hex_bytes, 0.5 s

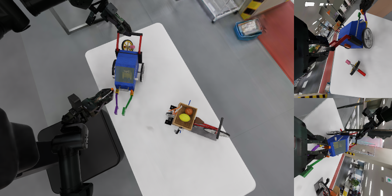R -194 754 227, 62 35 70, 78 -20 -59, 12. L -93 683 533, 69 59 -41, 12 47 87, 16. Camera 899, 0 97 24, 100 0 0

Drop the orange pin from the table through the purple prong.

7D078E91F77181C915FFF800800800800800800FFF
